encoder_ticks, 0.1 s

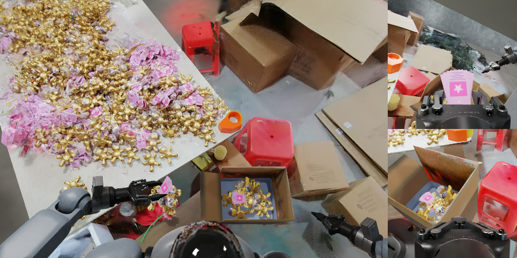R joints -137 46 96 105 37 -16 -67, 199 -479 404, 46 46 -75, 57 -81 -15, 0. L joints 17 30 43 -135 -87 -1 51, 238 149 576, 25 -90 -35, -83 -39 41, 53. Camera 78 20 1470, 42 2 -91, 5 -100 0
487,2570,3135,3246,2467,1871,1283,0,2239,2394,2538,515,1054,2033,2624,53

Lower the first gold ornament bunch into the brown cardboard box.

487,2570,3135,3246,2467,1871,1283,0,2258,2228,2468,491,1060,2084,2514,12
